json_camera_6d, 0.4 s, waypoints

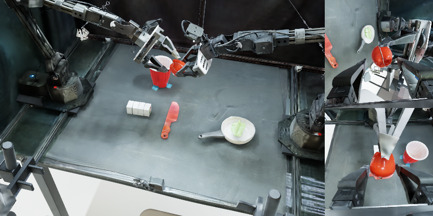R 60 -133 1104, -77 28 58, 25 -70 67, 52. L 30 -149 1104, 82 54 18, 49 -51 -70, 66. Camera 931, 0 -70 -71
{"right": {"position": [0.060, -0.133, 1.104], "rotation": [-0.591, -0.660, -0.464, 0.252, -0.697, 0.671], "gripper": 0.052}, "left": {"position": [0.030, -0.149, 1.104], "rotation": [0.286, -0.668, 0.687, 0.492, -0.513, -0.703], "gripper": 0.066}}

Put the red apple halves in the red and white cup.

{"right": {"position": [0.060, -0.133, 1.104], "rotation": [-0.590, -0.660, -0.465, 0.252, -0.697, 0.671], "gripper": 0.011}, "left": {"position": [0.031, -0.150, 1.102], "rotation": [0.286, -0.671, 0.684, 0.486, -0.514, -0.707], "gripper": 0.067}}
